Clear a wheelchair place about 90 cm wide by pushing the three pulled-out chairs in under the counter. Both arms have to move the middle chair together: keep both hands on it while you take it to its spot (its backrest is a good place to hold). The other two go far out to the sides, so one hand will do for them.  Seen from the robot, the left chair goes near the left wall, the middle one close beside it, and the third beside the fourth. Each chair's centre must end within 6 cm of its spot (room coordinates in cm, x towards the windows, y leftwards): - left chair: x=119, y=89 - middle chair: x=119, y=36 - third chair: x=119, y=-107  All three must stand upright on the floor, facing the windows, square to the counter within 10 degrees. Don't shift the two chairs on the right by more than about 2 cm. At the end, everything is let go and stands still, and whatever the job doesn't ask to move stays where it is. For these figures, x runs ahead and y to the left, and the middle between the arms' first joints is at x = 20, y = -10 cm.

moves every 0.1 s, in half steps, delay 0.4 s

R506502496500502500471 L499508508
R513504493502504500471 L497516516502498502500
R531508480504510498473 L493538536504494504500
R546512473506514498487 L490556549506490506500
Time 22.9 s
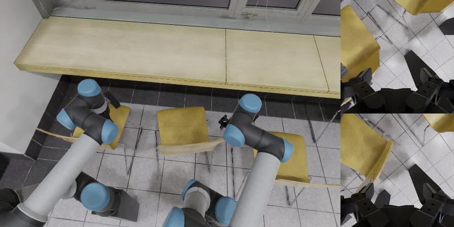C560 R573730352498600500567501426085 L424730368500600498567498426085

R569518459508520497500 L487582571507486509500
R580522452510524497500 L484596581509486509500
R594526443512528497500 L481610593511484511500
R598526441512528497500 L481614595511484511500
R605528439512528497500 L481616595511482511500
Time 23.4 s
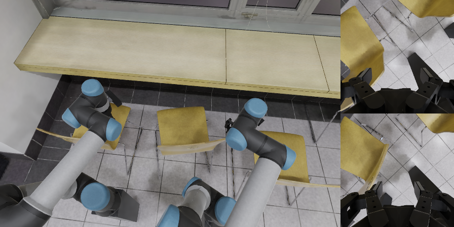C560 R581732348499600504561503421056 L423738377497600502571503429085

R605528439512530497500 L481618593511482511500
R607530439514530497500 L479618591511482511500
R606532441514530497500 L479620591509484511500
R606534443512528497500 L480620587509484511500
R606534443512526499500 L482622587509484511500
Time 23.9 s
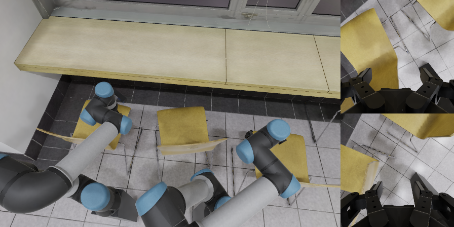C560 R604737335505599513542510410056 L420763400489599511578516440085

R608536446512526499500 L482622587509484511500
R608536446512526499500 L482622587509484511500
R608540450510524499500 L482624585509484511500
R608540450510522499500 L482624583511484509500
R610544454510520499500 L482626581509486509500
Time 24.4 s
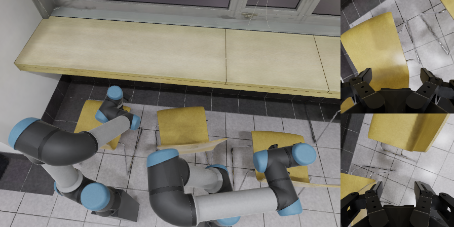C560 R630743322511597522521519404056 L417790421479596518584527452085

R611546456508520499500 L482626579509486509500
R613548462508518501500 L484628579509486509500
R613548464506516500500 L484628579509486509500
R607546468506514498500 L482626577509486509500
R601544467506512498500 L483622575509486509500
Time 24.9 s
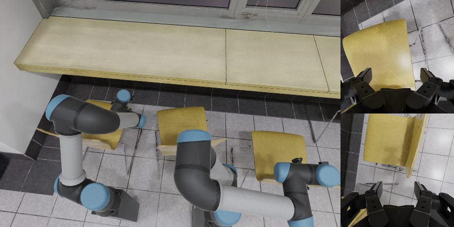C560 R656751311518595527505526404056 L414818441470593523586537465085

R582534474506510498500 L484604561507488509500
R568528479504508500500 L486588551506490506500
R543518487502506500500 L490560531504492504500
R531514490 L492544522502494502500
R512508495 L494520506
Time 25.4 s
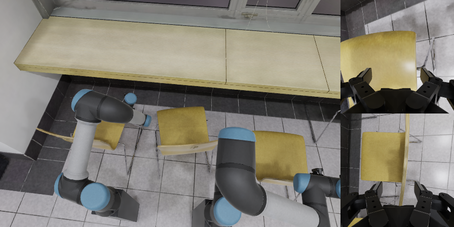C560 R680761303522593529495531405056 L411845459461588526587545477085

R504504498 L494510500
L494504496
L496504496
L496504496
L496504494
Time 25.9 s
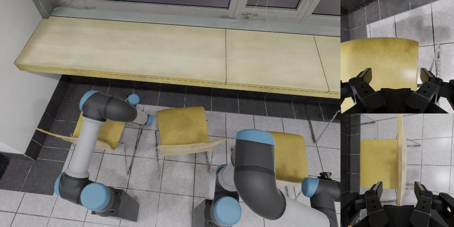C560 R686764301523593529492532405056 L410853465459587527587547481085

L496504496
L498502496
L498502498
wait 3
R498508502502502500500 L500506500
R498516504 L498514502
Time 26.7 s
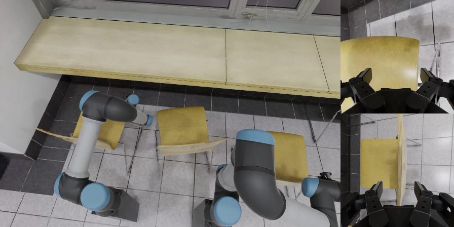C560 R686764301523593529492532406056 L409854464459587526586547481085

R495534508500504500500 L496532502
R495548512500504500500 L496546504
R495560516 L498558502
R497562516500502500500 L498560502
R499560518 L498558502
R501558518 L496554504
R502540522 L488538505
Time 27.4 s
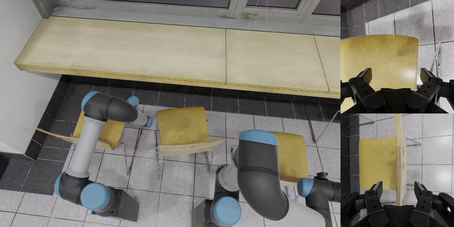C560 R685771303524592530489533406056 L409862464458587526586547481085

R502526526 L481526507
R502508526 L479510507
R502502522 L481504507
R505496520 L481500507
R508496523 L481500509
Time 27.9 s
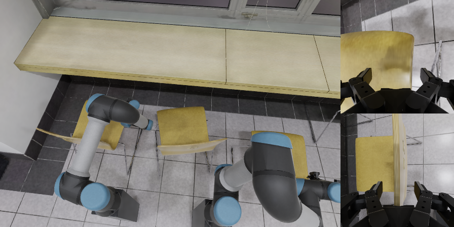C560 R686782307524593529489533406056 L407872464458587526586547481085

R512498529 L477500512500496500500
R514498533 L471500516500494500500
R517498543500502500500 L460500521502490500500
R521498550 L452500523502490500500
R522498556 L448498522502488500500
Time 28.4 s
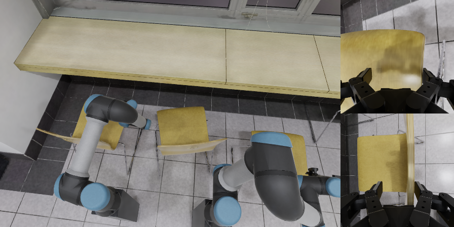C560 R686782312524593529489532406056 L402873466458587526586547481085

R524498556 L446498522500490500500
R524496558 L446498520500488500500
R524496556500502498500 L446498522500488500500
R524496558 L446498520500488500500
R524496558 L444498520500490500500
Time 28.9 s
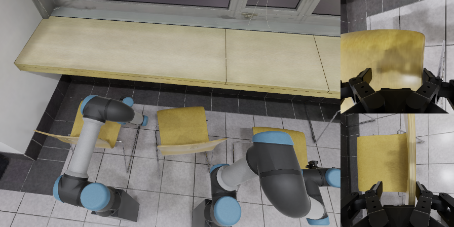C560 R690782323524593529487532406056 L393873470457587523588547488085

R526496558 L445498518502488500500
R524496556 L443498516502488500500
R524496556 L443498516502488502500
R524496558 L443498514500488502500
R526496558 L443498514500488500500
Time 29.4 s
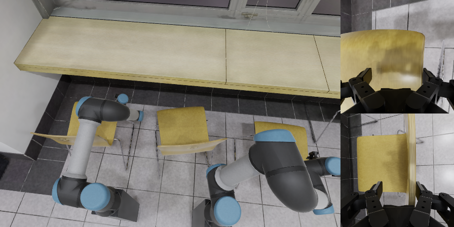C560 R694782335524593528486532406056 L381873474455587519588547496085

R526496558500502498500 L443498512500488500500
R524496558 L443498512500488500500
R524496558 L443498512500488500500
R526496558 L441498510502488500500
R526496558 L441498510502490500500
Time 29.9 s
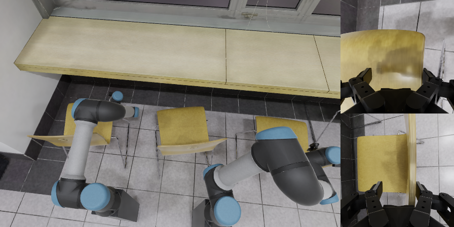C560 R699782346524593528486532406056 L370873477453587515588547504085

R526496558 L441498508502488502500
R524498558 L441498508500488500500
R526498558 L441498506500488500500
R524498558 L441498506500490500500
R526496558 L442498504500488502500
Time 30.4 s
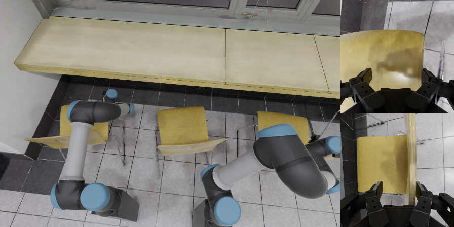C560 R705782359525593528485532406056 L356873479452587510587547512085

R524496558 L442498504500488502500
R526496558 L440498502500488500500
R524498558 L440498502502488500500
R524498556 L442498500502488500500
R522498554 L446498500502490500500
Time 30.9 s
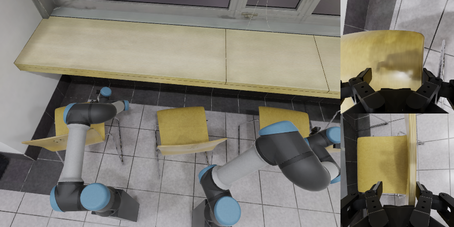C560 R710782370525593528485532406056 L346873480451587506586547519085

R519496543 L456498499500492500500
R514498535 L464498499500492500500
R510498527 L474498498
R510498525 L476498498
R507498519 L486496499
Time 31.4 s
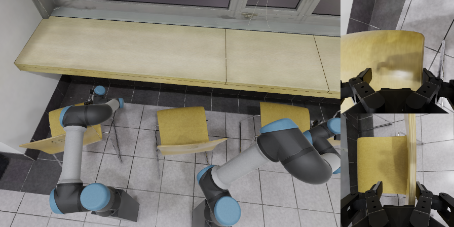C560 R715782381525593528485532406056 L334873480451587502585547526085

R503498512 L490498501
R499498508 L494498502
R499498508 L494498502
R499498508 L496496500
R499498508 L496496500
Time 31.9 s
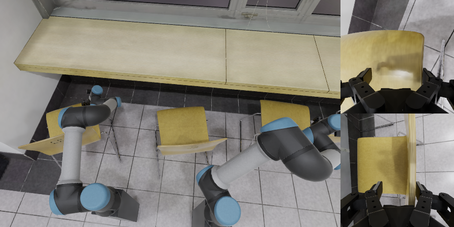C560 R717782384525593528485532406056 L331873480451587501584547527085

R499498508 L496496500
R499498508 L496496502
R499498508 L496496502
R499498508 L508496505500498500471
R499498508 L517496509500498500471
R499498508 L533480514500500500473
R499498508 L543462517502500502488
R499498508 L545426519
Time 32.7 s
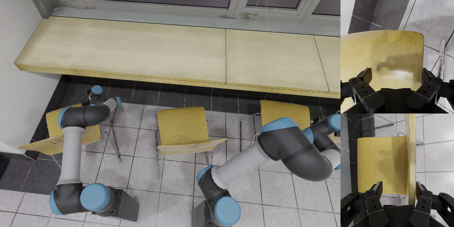C560 R717782384525593528485532406056 L331873480451587501584547528083

R499498508 L541398521
R499498508 L530372496498508500500
R499498508 L526362472496514500500
R499498508 L511366435494522500500
R499498508 L502378416494526500500
